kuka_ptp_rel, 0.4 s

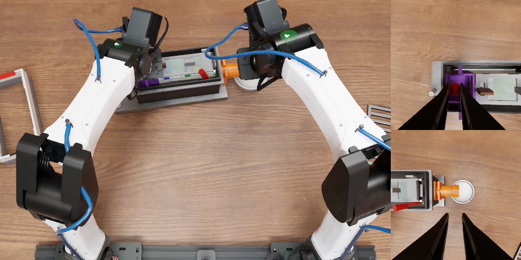R joints 20 110 97 -57 3 11, 427 -107 159, 35 6 -93, 15 -99 -1, 25. L joints -17 107 86 -44 -13 -20, 440 159 131, 44 9 -89, 13 -99 -4, 19. Camera 28 35 895, 31 -1 -95, 0 -100 1

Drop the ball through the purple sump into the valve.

R: PTP_REL {A1 -0.01, A2 -0.09, A3 -0.19, A4 0.18, A5 0.13, A6 0.09}
R: GRIP(25.2)
L: PTP_REL {A1 -0.03, A2 0.25, A3 -2.09, A4 2.43, A5 -0.15, A6 0.14}
L: GRIP(0.0)
